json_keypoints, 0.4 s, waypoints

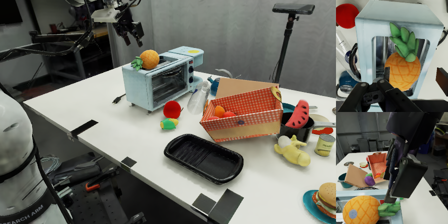R 484 425 308, 30 11 -95, -35 94 0, 70. Camera 120 -448 505, 44 75 -50, 85 -53 -6
{"arm": {"points": [447.9, 411.5, 422.2, 499.8, 382.5, 308.6, 468.1, 467.0, 308.4]}}

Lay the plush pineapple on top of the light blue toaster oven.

{"done": true}
